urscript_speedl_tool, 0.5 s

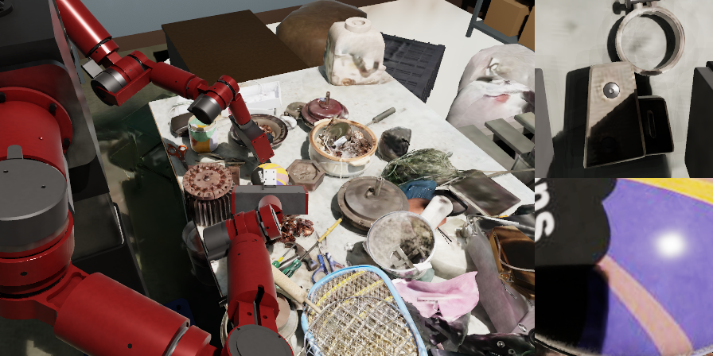R 5 681 687, 0 55 83, 100 0 0, 78. L -13 811 939, 31 95 9, 46 -7 -88, 34. Camera 849, 0 68 73, 100 0 0

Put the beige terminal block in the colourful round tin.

speedl(in_tool([0.000, 0.000, 0.000, 0.00, 0.00, 0.00]), a=5) # right
rq_move(9) # right
speedl(in_tool([-0.004, -0.002, 0.017, 0.00, 0.00, 0.00]), a=5) # left
rq_move(230) # left
